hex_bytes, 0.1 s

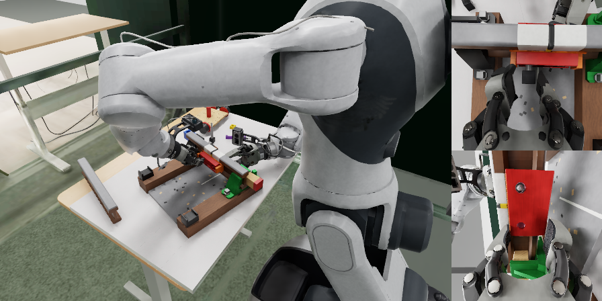R 8 617 758, -90 3 -43, 1 100 4, 53. L -94 598 749, 51 70 49, 69 0 -73, 29. Camera 698, 0 60 80, 100 0 0

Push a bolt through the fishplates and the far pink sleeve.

800800800800800800E588018077C67F97FC7FEC14
